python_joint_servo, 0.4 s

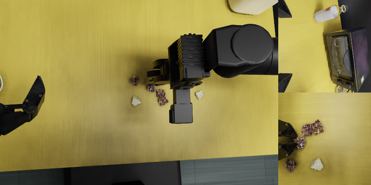R joints -62 -30 98 -110 36 -3 78, 271 2 18, 0 0 -100, -1 100 0, 14. L joints 56 8 46 -161 23 49 -35, 265 331 202, 78 -22 -59, -27 -96 0, 108. Camera 150 199 704, 12 -22 -97, -2 -98 22
right.servo_j([-1.082, -0.519, 1.714, -1.924, 0.635, -0.058, 1.364])
right.gripper.move(0.014)
left.servo_j([0.971, 0.144, 0.808, -2.801, 0.410, 0.850, -0.610])
left.gripper.move(0.108)

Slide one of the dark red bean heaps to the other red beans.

right.servo_j([-1.065, -0.527, 1.753, -2.006, 0.692, -0.128, 1.377])
right.gripper.move(0.013)
